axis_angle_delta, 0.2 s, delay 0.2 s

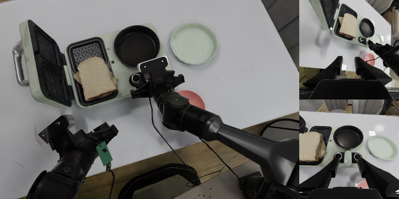R 412 -71 139, 71 3 -71, 4 -100 -1, 47. L 278 114 216, 50 -25 -83, 19 -90 38, 30. Camera 175 12 763, 26 -8 -96, -29 -96 1

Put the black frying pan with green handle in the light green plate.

right position: 2.2 0.2 -2.8; rotation: -0.99 -0.11 0.06 0.3; gripper: 4.7
left gripper: 3.0
